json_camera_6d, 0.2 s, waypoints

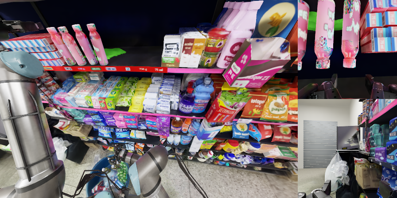R -341 447 834, -95 -15 26, 29 -69 66, 87. L -478 -304 403, 15 -62 77, -99 -8 12, 56. Camera 1773, -8 -71 -70
{"right": {"position": [-0.341, 0.447, 0.834], "rotation": [-0.081, -0.710, -0.700, 0.291, -0.689, 0.664], "gripper": 0.087}, "left": {"position": [-0.478, -0.304, 0.403], "rotation": [0.014, 0.779, 0.627, -0.989, -0.080, 0.122], "gripper": 0.056}}

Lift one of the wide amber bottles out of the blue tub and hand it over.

{"right": {"position": [-0.340, 0.448, 0.834], "rotation": [-0.076, -0.708, -0.702, 0.290, -0.689, 0.664], "gripper": 0.088}, "left": {"position": [-0.540, -0.229, 0.477], "rotation": [-0.066, 0.892, 0.447, -0.996, -0.086, 0.026], "gripper": 0.056}}
